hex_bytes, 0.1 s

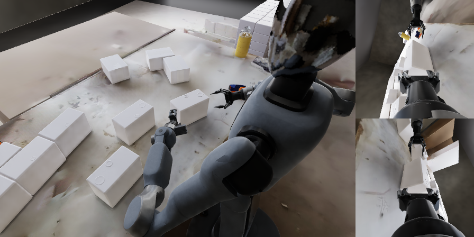R 224 826 963, -90 41 16, -30 -84 46, 82. L 10 821 819, 21 41 89, 30 84 -46, 81. Camera 948, 1 72 70, 100 -1 0

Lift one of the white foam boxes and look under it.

7758008D77E77DB7F333E7708088CA81783B80A335
